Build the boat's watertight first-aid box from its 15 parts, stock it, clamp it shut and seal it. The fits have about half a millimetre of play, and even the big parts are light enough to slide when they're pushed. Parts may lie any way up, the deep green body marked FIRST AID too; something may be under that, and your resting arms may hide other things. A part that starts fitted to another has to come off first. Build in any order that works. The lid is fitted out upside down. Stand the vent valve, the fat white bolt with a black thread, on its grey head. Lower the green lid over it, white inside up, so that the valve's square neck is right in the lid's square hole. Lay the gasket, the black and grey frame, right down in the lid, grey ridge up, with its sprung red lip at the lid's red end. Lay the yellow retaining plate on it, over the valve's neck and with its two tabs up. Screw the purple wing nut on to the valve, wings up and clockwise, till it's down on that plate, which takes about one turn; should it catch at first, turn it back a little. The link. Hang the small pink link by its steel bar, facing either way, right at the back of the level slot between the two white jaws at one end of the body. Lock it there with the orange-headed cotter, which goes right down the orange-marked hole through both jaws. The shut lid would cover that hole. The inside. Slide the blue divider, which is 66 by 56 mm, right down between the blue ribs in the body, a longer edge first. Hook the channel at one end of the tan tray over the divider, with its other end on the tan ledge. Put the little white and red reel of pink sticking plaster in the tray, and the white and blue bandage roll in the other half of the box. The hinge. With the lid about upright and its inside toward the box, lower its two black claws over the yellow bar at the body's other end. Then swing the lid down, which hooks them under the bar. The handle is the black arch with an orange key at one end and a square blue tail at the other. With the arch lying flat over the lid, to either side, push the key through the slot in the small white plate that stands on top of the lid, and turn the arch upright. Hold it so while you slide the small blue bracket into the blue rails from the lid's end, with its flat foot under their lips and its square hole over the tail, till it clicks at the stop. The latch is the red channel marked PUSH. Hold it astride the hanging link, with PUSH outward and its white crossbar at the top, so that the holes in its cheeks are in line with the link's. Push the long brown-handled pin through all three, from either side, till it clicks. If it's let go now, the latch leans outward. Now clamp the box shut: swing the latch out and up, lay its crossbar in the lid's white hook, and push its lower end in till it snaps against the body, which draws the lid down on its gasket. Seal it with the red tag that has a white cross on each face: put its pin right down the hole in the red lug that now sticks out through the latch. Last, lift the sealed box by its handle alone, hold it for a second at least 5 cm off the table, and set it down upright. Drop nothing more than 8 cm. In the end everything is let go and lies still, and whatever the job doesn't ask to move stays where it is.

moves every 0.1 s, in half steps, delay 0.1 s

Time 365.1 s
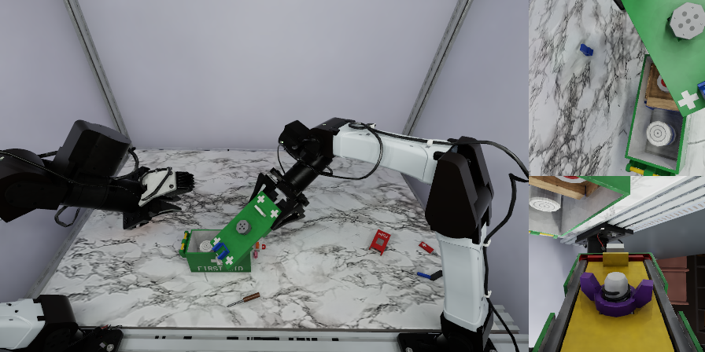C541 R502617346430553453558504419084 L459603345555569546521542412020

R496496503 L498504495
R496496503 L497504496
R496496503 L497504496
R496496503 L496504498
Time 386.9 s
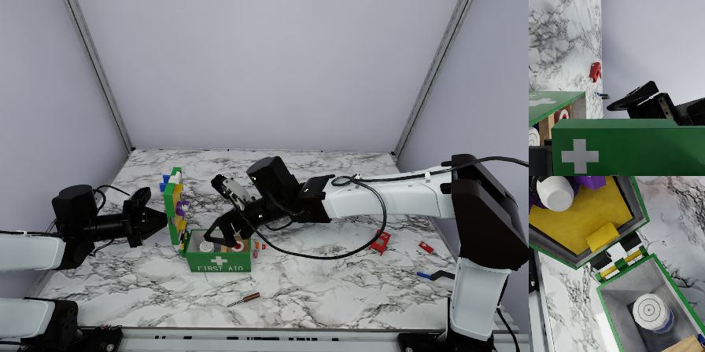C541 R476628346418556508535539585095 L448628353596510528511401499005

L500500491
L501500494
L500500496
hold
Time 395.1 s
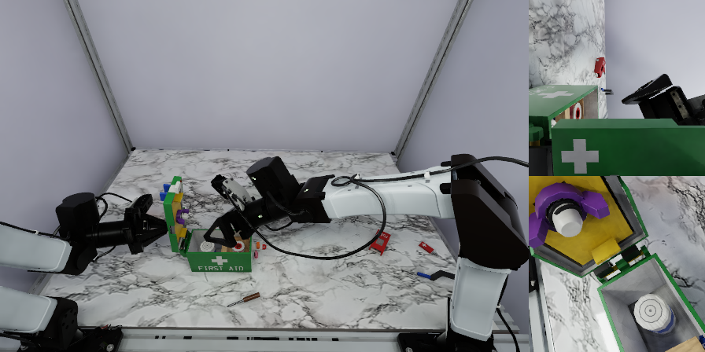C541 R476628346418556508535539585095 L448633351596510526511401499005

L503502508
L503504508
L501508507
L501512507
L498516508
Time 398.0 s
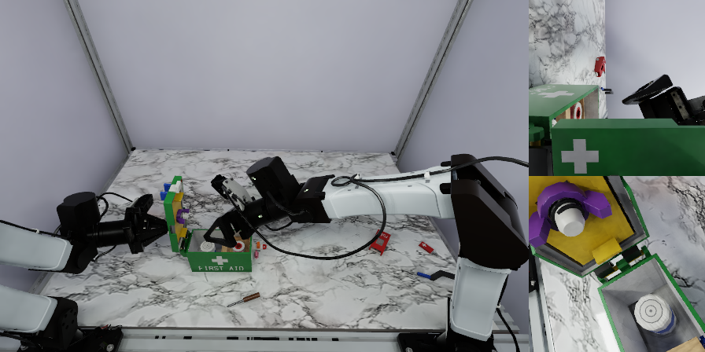C541 R476628346418556508535539585095 L448633352596510525510401499005

L501506507
L501510507
L498514508
L498518508
L498522508
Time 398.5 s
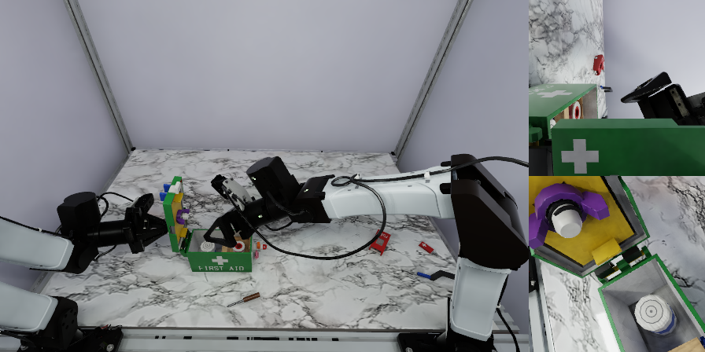C541 R476628346418556508535539585095 L448633352597509524510401497005

L498522508496494503496
L497524510496492505496
L496524509494492504496
L496524509493492505496
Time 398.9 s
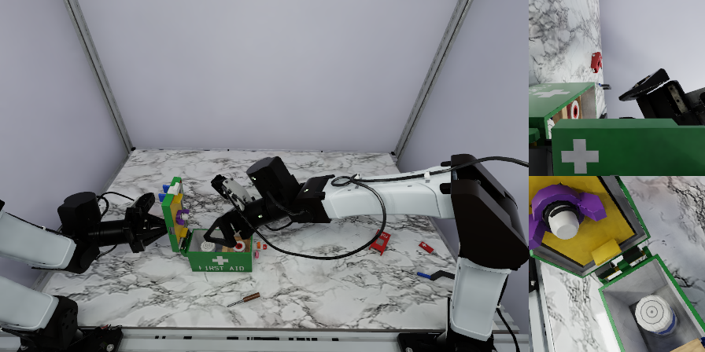C541 R476628346418556508535539585095 L449633352597507522509401495005

L496524509493490505496
L496524509491490505496
L496524509493490505496
L496524509493490505496
L496524509491490505496
L496524509491490505496
L496524509493490505496
L496524509491490505496
L496524509491490505496
L497510505491492505496
L497496501490496502496
L499474502495498502496
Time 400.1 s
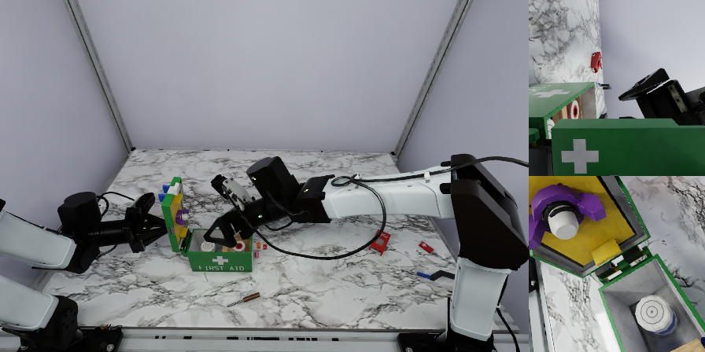C541 R476628346418556508535539585095 L449633352597508523509401495005

L501452498504502500496
L502454501507504499496
L503454504511506496496
L505460509511506496496
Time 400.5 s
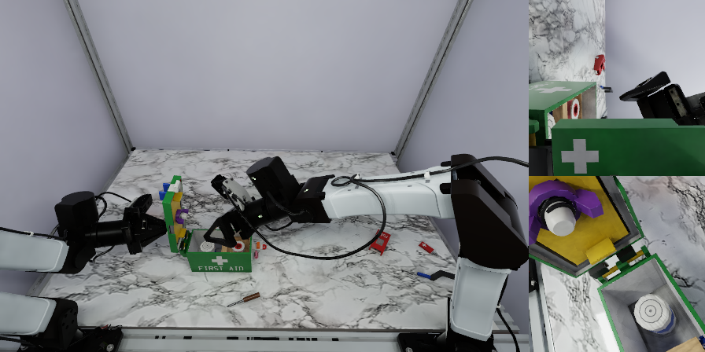C541 R476628346418556508535539585095 L448632351596511525511401500005

L505462509512506497496
L505460509513506495496
L504458511515506496496
L503460508515506496496
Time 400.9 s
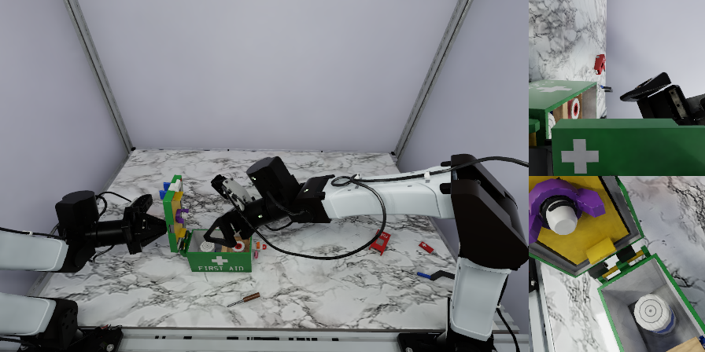C541 R476628346418556508535539585095 L448632351596511525511401501005

L504470502512506497496
L503480495508506497496
L501490494505504498496
L502494496
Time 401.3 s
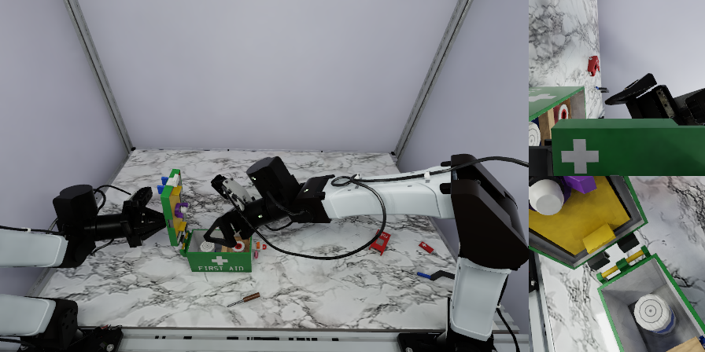C541 R476628346418556508535539585095 L448628352597508523510401495005

hold
hold
hold
hold
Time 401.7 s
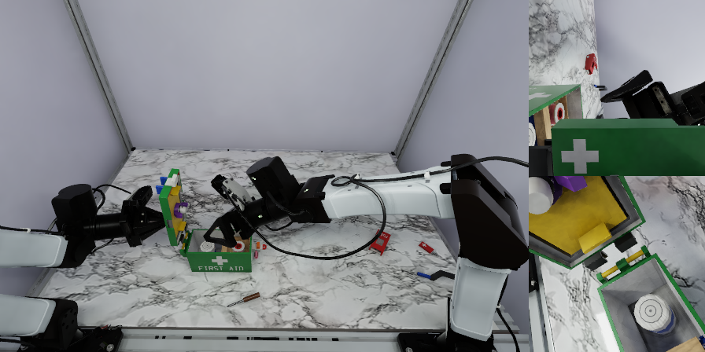C541 R476628346418556508535539585095 L449627352597508523509401494005

L502506501495496502496
L502508501491494505496
L502510501490494506496
L500512504488492506496
L502516505491494505496
L501518507492494503496
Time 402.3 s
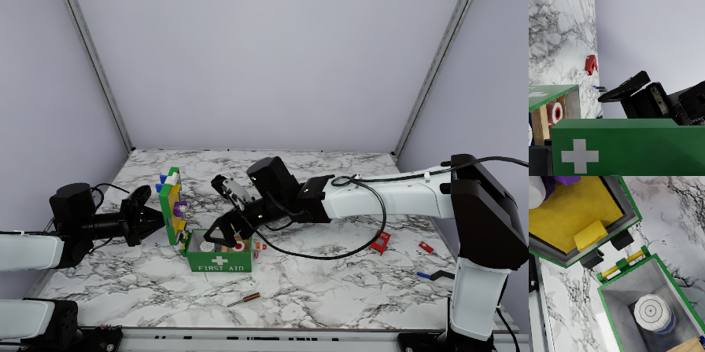C541 R476628346418556508535539585095 L449626351597509524510401495005

L500516504494496504496
L500516504494496504496
L501514503494498504496
L501510503
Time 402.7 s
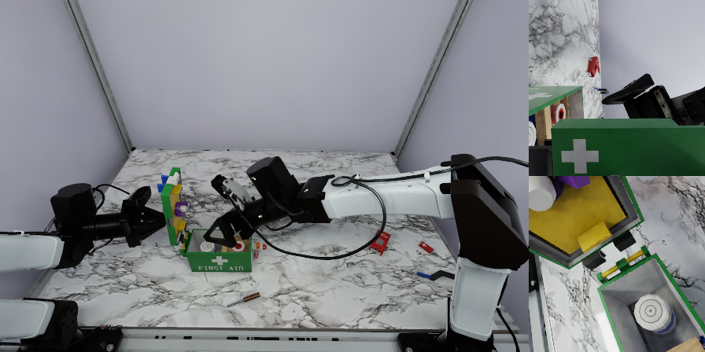C541 R476628346418556508535539585095 L449627352596510525511401498005

L501506503
hold
hold
hold
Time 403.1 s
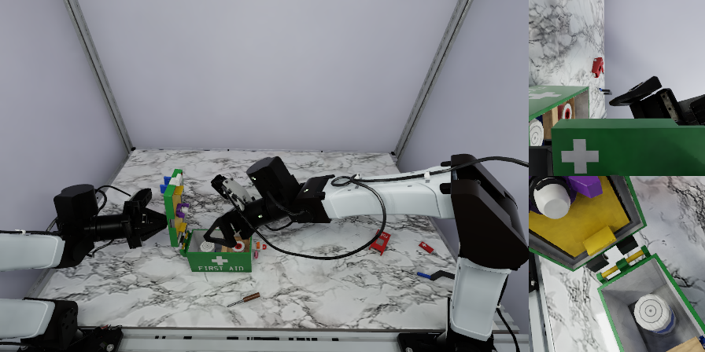C541 R476628346418556508535539585095 L449629352596512526512401499005

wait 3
L501500498
L499504497501500498496
L499508497
L496512498
L497512496
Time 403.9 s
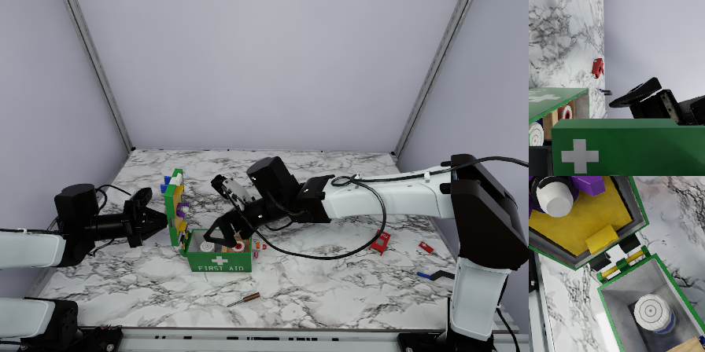C541 R476628346418556508535539585095 L449629353596511526512401498005

L496510494
L498508490
L498506490
L499508488
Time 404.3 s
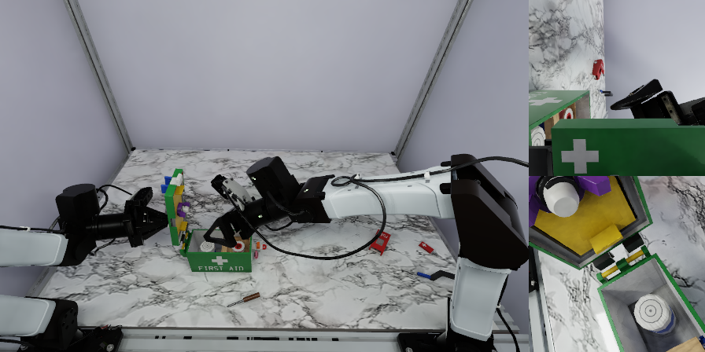C541 R476628346418556508535539585095 L449629353596511526512401498005

L499508488
L499508488
L500506491
L500502496
